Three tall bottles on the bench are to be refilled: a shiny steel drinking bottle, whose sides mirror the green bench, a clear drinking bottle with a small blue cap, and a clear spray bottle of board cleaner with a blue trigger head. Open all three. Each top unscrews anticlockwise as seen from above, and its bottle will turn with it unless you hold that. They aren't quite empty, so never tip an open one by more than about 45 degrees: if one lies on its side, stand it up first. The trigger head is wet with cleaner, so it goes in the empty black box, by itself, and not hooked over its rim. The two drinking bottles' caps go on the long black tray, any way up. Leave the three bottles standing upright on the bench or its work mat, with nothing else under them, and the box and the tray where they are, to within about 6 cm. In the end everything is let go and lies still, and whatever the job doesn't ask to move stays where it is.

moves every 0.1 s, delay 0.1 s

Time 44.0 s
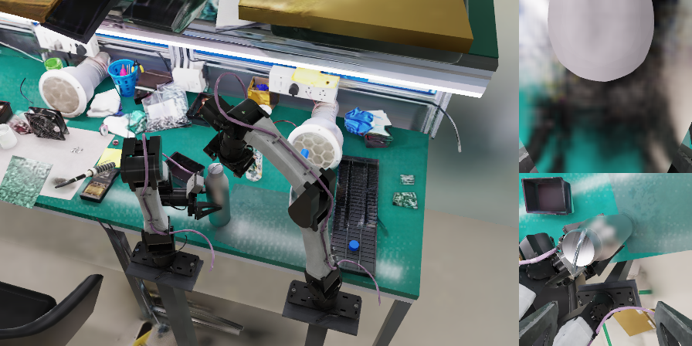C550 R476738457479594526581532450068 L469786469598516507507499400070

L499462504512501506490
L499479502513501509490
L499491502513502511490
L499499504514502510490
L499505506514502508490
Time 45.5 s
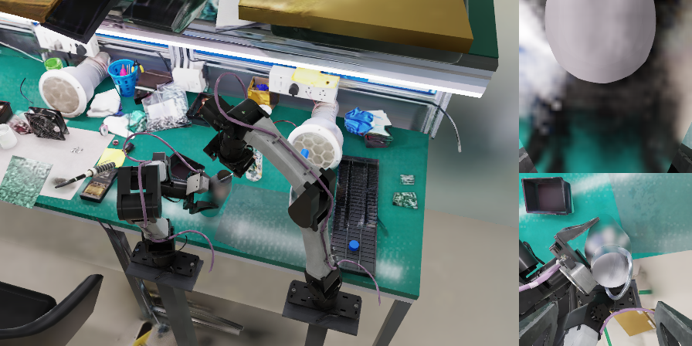C550 R476738457479594526581532450068 L467783469593536510501526403070

L502492502501500496490
L501494502
L500496502
L500498501
hold
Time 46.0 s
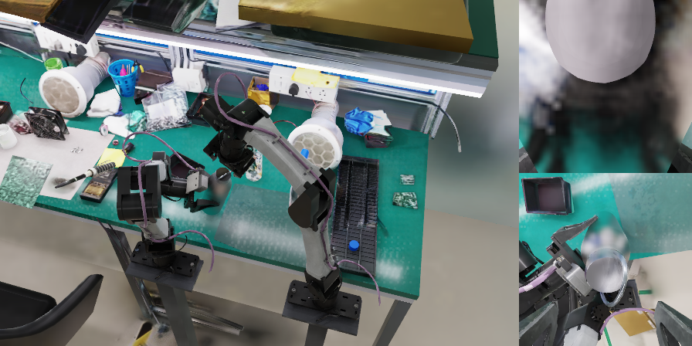C550 R476738457479594526581532450068 L468781470594533510501527404070

hold
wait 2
R497508501496517504500
R494516503492535507500
R491530507492537507500
R490539511494532506500
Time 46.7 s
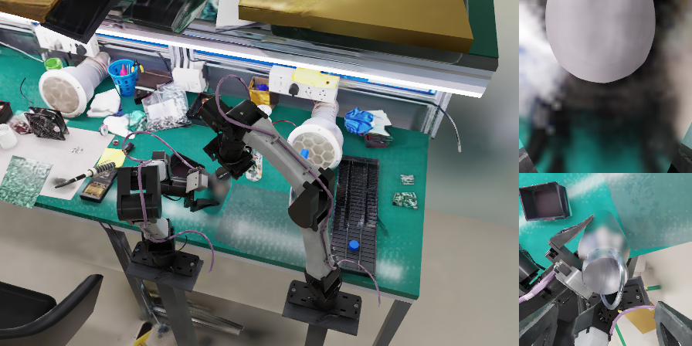C550 R475742457480595524568531433068 L468781470594533511501527404070

R491538514498521504500
R492527515502513504500
R494510513504508505500
R497500510505505504500
R501495507504504503500
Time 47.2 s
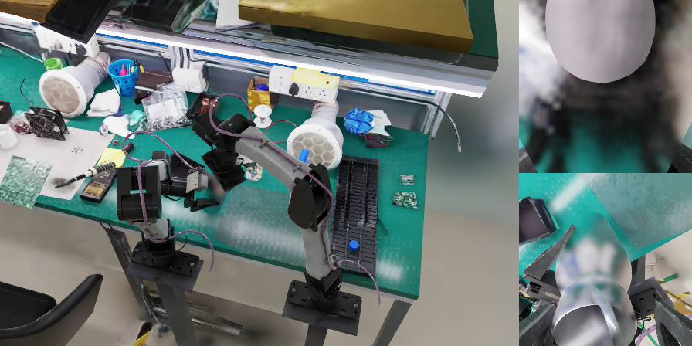C550 R471754459482596522556528422068 L468781470594533511501527404070

R504496505503503501500
R505497504503503500500
R506497503503503500500
R506497503502503500500
R505496502
